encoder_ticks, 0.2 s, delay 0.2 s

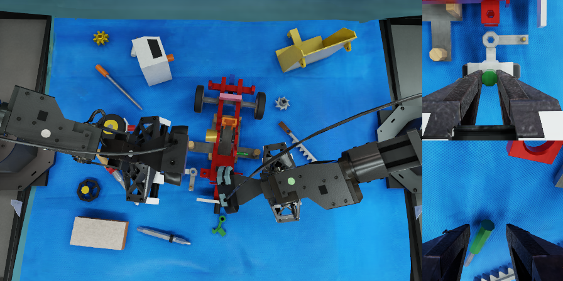R joints 16 19 20 -5 65 10, -74 -141 15, 14 -21 -97, 98 16 11, 32. L joints -10 -3 39 4 25 -6, -57 86 86, -5 -51 -86, -99 11 -1, 12. Camera -136 20 657, 23 -1 -97, 1 -100 1
2224,2262,2274,1988,2788,2161,32,1940,2009,2487,2094,2333,1974,12

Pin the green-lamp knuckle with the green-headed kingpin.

2226,2265,2275,1988,2786,2159,27,1940,2009,2487,2094,2333,1974,0
